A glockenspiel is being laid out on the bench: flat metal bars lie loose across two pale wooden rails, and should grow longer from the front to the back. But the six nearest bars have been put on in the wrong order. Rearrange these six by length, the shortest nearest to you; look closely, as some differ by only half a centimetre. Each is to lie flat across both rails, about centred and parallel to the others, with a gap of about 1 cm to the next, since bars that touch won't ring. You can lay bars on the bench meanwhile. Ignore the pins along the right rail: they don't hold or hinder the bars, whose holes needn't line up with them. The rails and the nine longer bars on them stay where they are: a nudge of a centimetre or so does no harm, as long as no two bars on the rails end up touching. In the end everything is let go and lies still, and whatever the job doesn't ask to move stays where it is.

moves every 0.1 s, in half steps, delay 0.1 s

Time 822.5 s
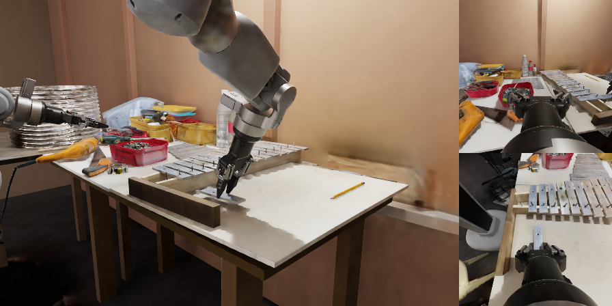C513 R491580461468590530568500574029e481479363 L398545531577527558560501420102e264519436

R482434509
R456434522
R437444530
R407468538
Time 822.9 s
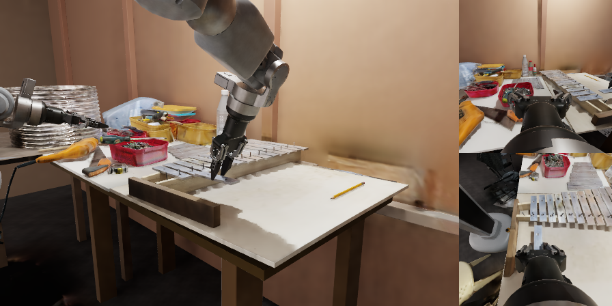C513 R485568464469590530568500573029e482476361 L398545531577527558560501420102e264519436

R394486546
R380498549
R376502547e496534531
R390506541e495534532
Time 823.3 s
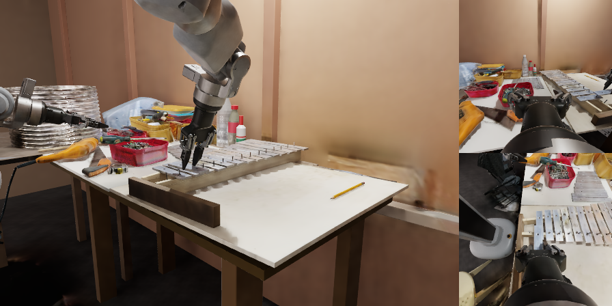C513 R466565472469590530569499573029e482477363 L398545531577527558560501420102e264519436

R403510539
R435522524
R457532514
R482534504
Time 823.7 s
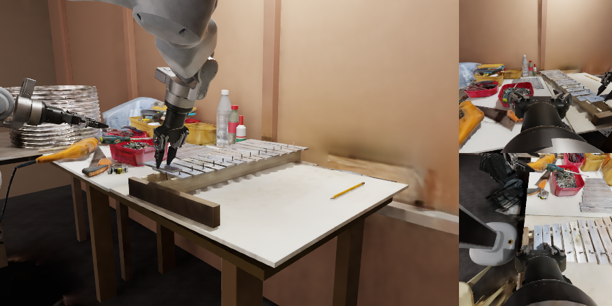C513 R450567479468590530568499574029e481482369 L398545531577527558560501420102e264519436

R493532501
R502524499
R502520499e503494508
R502512499500500500514e503488508
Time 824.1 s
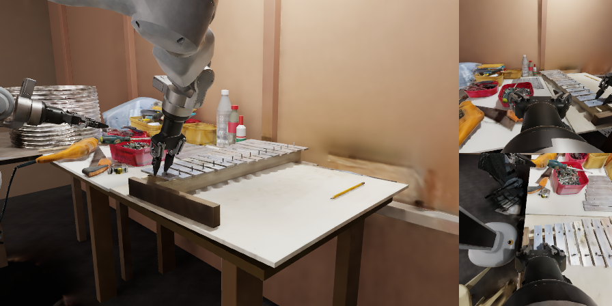C513 R448572479468590530568499574029e480484370 L398545531577527558560501420102e264519436

R504506499499500498509
R504504499499500498507
R503506500
R502506499
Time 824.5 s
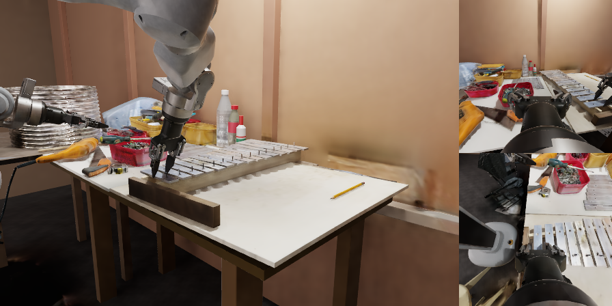C513 R448573479468590530568499574038e481483371 L398545531577527558560501420102e264519436

R502504499
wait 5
R500486500
R500472500
R518452504501500502540
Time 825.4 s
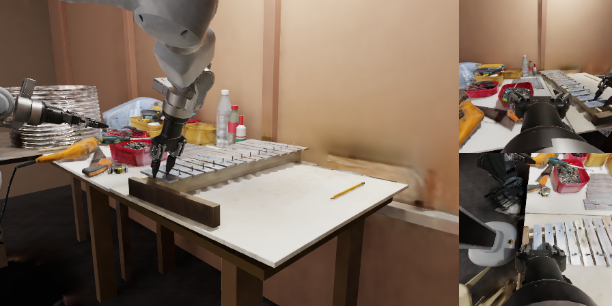C513 R449572479469590529568499574038e481482371 L398545531577527558560501420102e264519436

R536442507501500502540
R577444513502500499540
R602450516502500499534
R623462517500502500522
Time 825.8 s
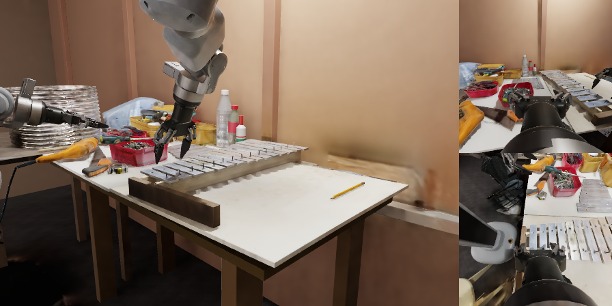C513 R457562480467590529567500575084e482477371 L398545531577527558560501420102e264519436

R625468519500504500512
R612478516
R595482514
R567488511
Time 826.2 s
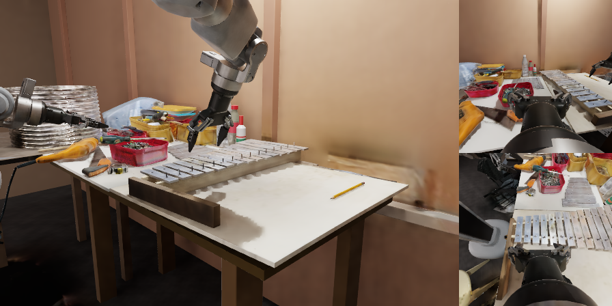C513 R477557483468590530567500574101e484473375 L398545531577527558560501420102e264519436

R547492508
R522498503
R507498499
Re501490502
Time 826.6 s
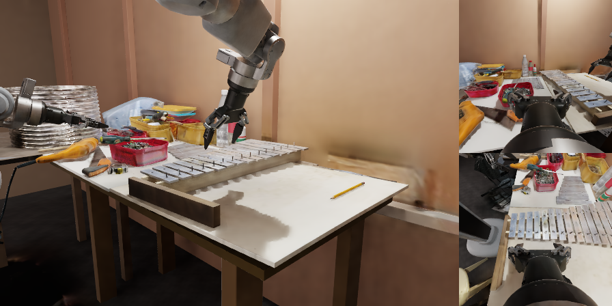C513 R488556485468590530568499573101e484472379 L398545531577527558560501420102e264519436

hold
hold
hold
hold
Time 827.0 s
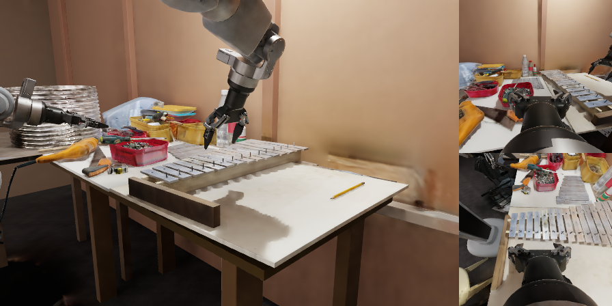C513 R488555484468590530568500573101e484471379 L398545531577527558560501420102e264519436

hold
hold
hold
hold
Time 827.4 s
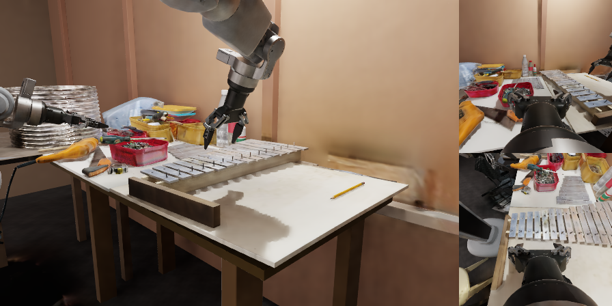C513 R487556484468590530568500573101e484471379 L398545531577527558560501420102e264519436

hold
hold
hold
hold
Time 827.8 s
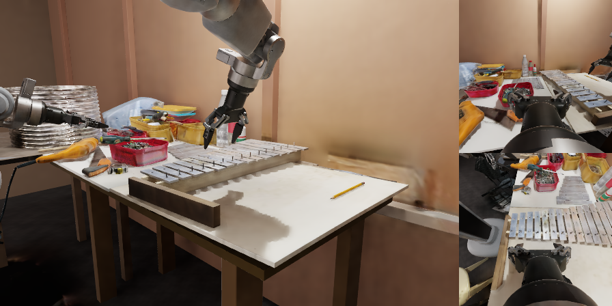C513 R487555484468590530568500573101e484471379 L398545531577527558560501420102e264519436

hold
hold
hold
hold
